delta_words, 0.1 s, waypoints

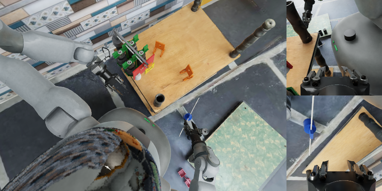R 277 969 50, -3 70 71, -92 -30 26, 48. L -110 872 212, 58 66 -47, -76 24 -60, 39. Camera 1257, 0 98 21, 100 0 0

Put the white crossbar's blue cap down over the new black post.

R right 29 down 81 away 1 tipnear 11 cw 8 tipright 6 close 9 L tipaway 0 open 1
